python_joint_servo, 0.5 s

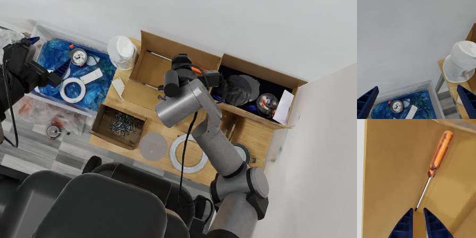R joints -40 -19 37 -104 -18 87 35, 442 -14 159, 47 15 -87, -83 -27 -50, 14. L joints 16 15 36 -141 -125 -77 -63, 341 328 257, 79 -20 -58, -25 -97 0, 102. Camera 215 -76 1199, 7 1 -100, 33 -94 1
right.servo_j([-0.699, -0.324, 0.646, -1.818, -0.321, 1.524, 0.607])
right.gripper.move(0.014)
left.servo_j([0.278, 0.262, 0.628, -2.455, -2.176, -1.338, -1.107])
left.gripper.move(0.102)

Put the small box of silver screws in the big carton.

right.servo_j([-0.228, -0.326, 0.494, -2.197, -0.238, 1.419, 0.182])
right.gripper.move(0.013)
